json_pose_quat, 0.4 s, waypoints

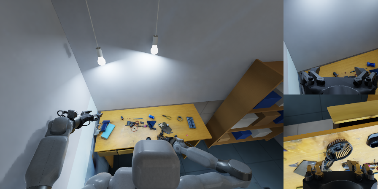R 455 -211 63, 61 23 -76, -11 97 21, 60. L 415 334 517, 78 -23 -59, -26 -97 3, 89. Camera -84 11 1212, 70 0 -71, 2 -100 1
{"right": {"position": [0.455, -0.211, 0.063], "rotation": [0.329, -0.017, 0.937, 0.117], "gripper": 0.060}, "left": {"position": [0.415, 0.334, 0.517], "rotation": [0.072, 0.885, -0.108, 0.448], "gripper": 0.089}}

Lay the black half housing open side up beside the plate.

{"right": {"position": [0.488, -0.206, 0.063], "rotation": [0.154, 0.117, 0.981, 0.033], "gripper": 0.046}}
